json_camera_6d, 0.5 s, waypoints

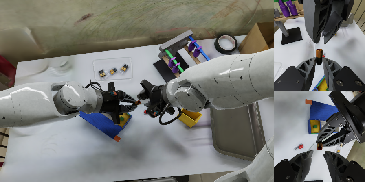R 27 33 762, -50 17 85, -67 -69 -26, 30. L -12 49 796, 74 10 67, 18 92 -34, 13. Camera 864, 2 -35 -94
{"right": {"position": [0.027, 0.033, 0.762], "rotation": [-0.544, 0.700, -0.463, -0.670, -0.694, -0.262], "gripper": 0.030}, "left": {"position": [-0.012, 0.049, 0.796], "rotation": [0.649, -0.367, -0.666, 0.178, 0.925, -0.336], "gripper": 0.013}}

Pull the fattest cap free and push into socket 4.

{"right": {"position": [0.013, 0.041, 0.777], "rotation": [-0.547, 0.700, -0.460, -0.669, -0.695, -0.263], "gripper": 0.030}, "left": {"position": [-0.012, 0.049, 0.796], "rotation": [0.647, -0.369, -0.667, 0.179, 0.924, -0.337], "gripper": 0.000}}
